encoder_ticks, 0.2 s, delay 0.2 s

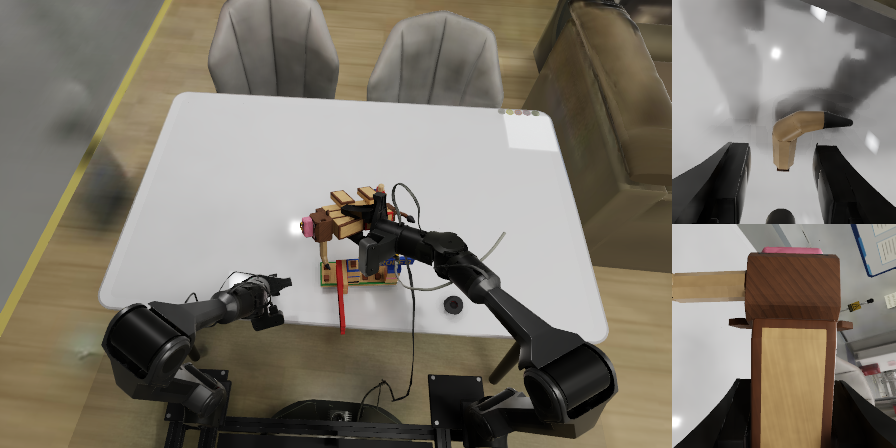R joints 29 84 -58 -87 -31 15, 320 17 256, 46 82 -33, 54 3 84, 31. L joints -31 91 -30 65 25 70, 262 222 23, 48 11 -87, -27 96 -3, 33. Camera -101 13 960, 51 4 -86, 7 -100 0
2381,3008,1385,1061,1690,2223,31,1697,3086,1710,2789,2337,2849,33

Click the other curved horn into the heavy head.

2381,3008,1385,1061,1690,2223,0,1694,3094,1709,2796,2346,2844,0
